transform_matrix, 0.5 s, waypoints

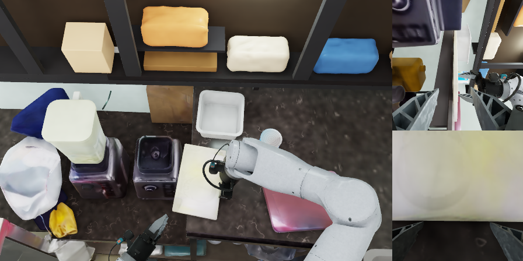R 417 -91 263, 3 17 -98, 99 -14 0, 82. L 292 93 247, 81 -59 0, 0 0 100, 42. Camera 25 -7 1437, 45 1 -89, 3 -100 0
right matrix: 0.135 0.990 0.028 0.417 0.975 -0.138 0.175 -0.091 0.177 0.004 -0.984 0.263; gripper: 0.082
left matrix: 0.586 0.003 0.810 0.292 0.810 0.004 -0.586 0.093 -0.005 1.000 0.000 0.247; gripper: 0.042

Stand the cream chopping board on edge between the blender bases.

right matrix: 0.134 0.991 0.028 0.417 0.975 -0.137 0.175 -0.091 0.177 0.004 -0.984 0.263; gripper: 0.083
left matrix: 0.586 0.003 0.810 0.332 0.810 0.005 -0.586 0.065 -0.005 1.000 0.001 0.249; gripper: 0.041
